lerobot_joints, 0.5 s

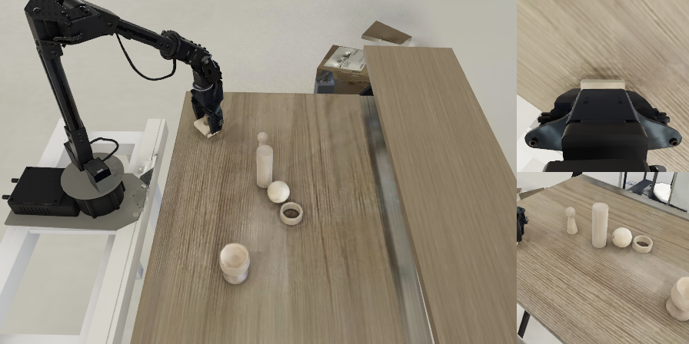R joints 46 4 35 1 48 2, 181 191 31, 0 1 -100, 67 -74 -1, 43. Camera 319 -478 645, -3 65 -76, 100 4 0
{"j1.pos": 46.0, "j2.pos": 4.0, "j3.pos": 35.3, "j4.pos": 1.3, "j5.pos": 48.1, "j6.pos": 2.4, "grip.pos": 84}

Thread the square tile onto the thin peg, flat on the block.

{"j1.pos": 46.1, "j2.pos": 4.2, "j3.pos": 35.3, "j4.pos": 1.2, "j5.pos": 48.0, "j6.pos": 2.3, "grip.pos": 100}
